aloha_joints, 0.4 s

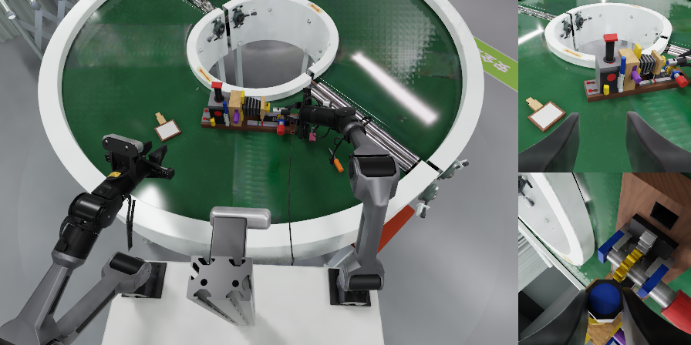R joints 5 127 -89 79 43 21, 535 -120 92, 52 69 -50, -71 2 -70, 26. L joints -17 41 -42 2 28 -3, 252 224 283, 89 -25 -38, -27 -96 2, 35. Camera -145 -39 921, 47 1 -88, 4 -100 1
[-0.296, 0.717, -0.733, 0.038, 0.491, -0.054, 0.35, 0.079, 2.213, -1.560, 1.372, 0.751, 0.363, 0.26]

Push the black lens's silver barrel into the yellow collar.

[-0.296, 0.723, -0.732, 0.035, 0.485, -0.052, 0.36, 0.098, 2.213, -1.583, 1.364, 0.711, 0.379, 0.00]
